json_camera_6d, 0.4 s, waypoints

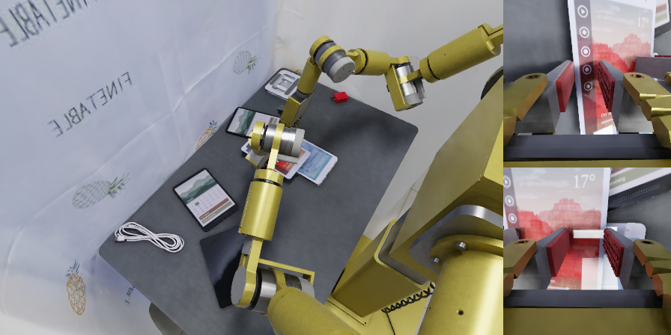R 105 -98 1044, -20 57 80, 59 -58 56, 38. L 42 -26 997, 8 12 99, 61 -79 5, 26. Camera 876, 0 -54 -84
{"right": {"position": [0.105, -0.098, 1.044], "rotation": [-0.783, -0.583, 0.219, 0.589, -0.579, 0.563], "gripper": 0.038}, "left": {"position": [0.042, -0.026, 0.997], "rotation": [-0.792, -0.595, 0.138, 0.606, -0.795, 0.046], "gripper": 0.026}}

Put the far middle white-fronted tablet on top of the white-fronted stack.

{"right": {"position": [0.130, -0.096, 1.043], "rotation": [-0.789, -0.577, 0.213, 0.582, -0.589, 0.561], "gripper": 0.037}, "left": {"position": [0.070, -0.026, 0.997], "rotation": [-0.796, -0.590, 0.135, 0.598, -0.802, 0.017], "gripper": 0.024}}
